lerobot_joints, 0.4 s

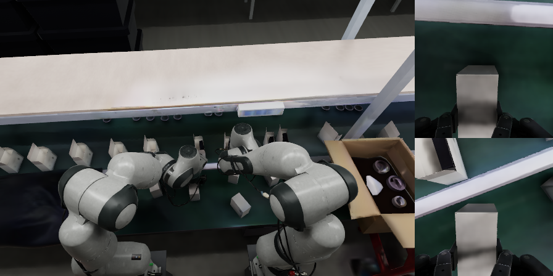R joints 3 -1 13 -147 1 146 36, 427 -181 127, 0 0 -100, -35 -94 0, 49. L joints -2 7 -33 -147 9 152 -47, 361 41 83, 0 1 -100, 5 -100 -1, 48. Camera -136 -19 1272, 55 -2 -83, -6 -100 -2
{"right_j1.pos": 3.4, "right_j2.pos": -1.3, "right_j3.pos": 13.2, "right_j4.pos": -147.4, "right_j5.pos": 0.6, "right_j6.pos": 146.0, "right_j7.pos": 36.2, "right_grip.pos": 55, "left_j1.pos": -2.3, "left_j2.pos": 7.4, "left_j3.pos": -33.3, "left_j4.pos": -146.6, "left_j5.pos": 8.7, "left_j6.pos": 152.1, "left_j7.pos": -46.8, "left_grip.pos": 54}

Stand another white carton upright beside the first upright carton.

{"right_j1.pos": 3.4, "right_j2.pos": -1.3, "right_j3.pos": 13.2, "right_j4.pos": -147.4, "right_j5.pos": 0.6, "right_j6.pos": 146.1, "right_j7.pos": 36.2, "right_grip.pos": 54, "left_j1.pos": -3.1, "left_j2.pos": 9.4, "left_j3.pos": -32.3, "left_j4.pos": -145.8, "left_j5.pos": 9.3, "left_j6.pos": 153.4, "left_j7.pos": -47.0, "left_grip.pos": 77}
